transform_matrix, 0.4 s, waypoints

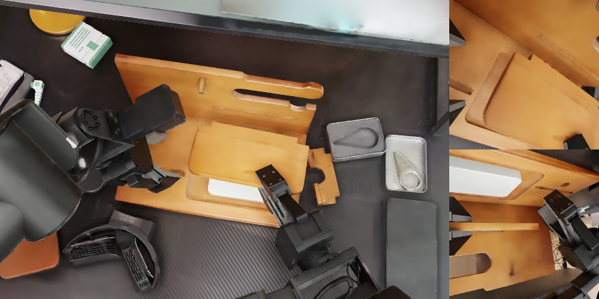R 348 31 81, 79 59 -15, 19 -1 98, 10. L 367 186 39, 23 -45 -87, -88 -47 1, 60. Camera 141 56 834, 30 5 -95, 17 -99 0
right matrix: -0.580 0.190 0.792 0.348 0.806 -0.006 0.591 0.031 0.117 0.982 -0.149 0.081; gripper: 0.010
left matrix: 0.408 -0.884 0.229 0.367 -0.764 -0.467 -0.445 0.186 0.500 0.007 -0.866 0.039; gripper: 0.060

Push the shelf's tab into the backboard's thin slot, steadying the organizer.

right matrix: -0.570 0.207 0.795 0.362 0.812 -0.006 0.583 0.032 0.126 0.978 -0.165 0.084; gripper: 0.000
left matrix: 0.408 -0.884 0.229 0.369 -0.765 -0.468 -0.443 0.186 0.498 0.005 -0.867 0.028
